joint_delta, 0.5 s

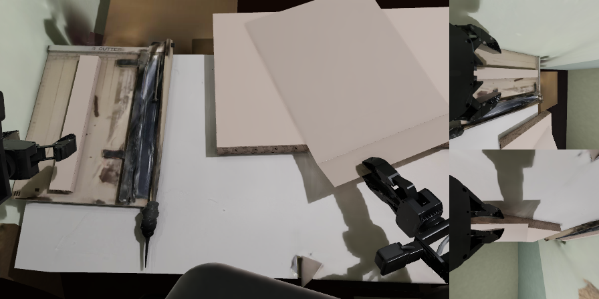R joints -11 -80 63 -117 28 15 -19, 405 -256 78, 78 46 -43, 39 18 90, 2. L joints 15 46 26 -124 72 69 23, 423 404 134, 64 -1 -77, -2 -100 0, 72. Camera 145 35 838, 35 2 -94, 5 -100 0

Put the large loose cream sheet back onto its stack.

R490493492536491461489498 L500500500500500500500501
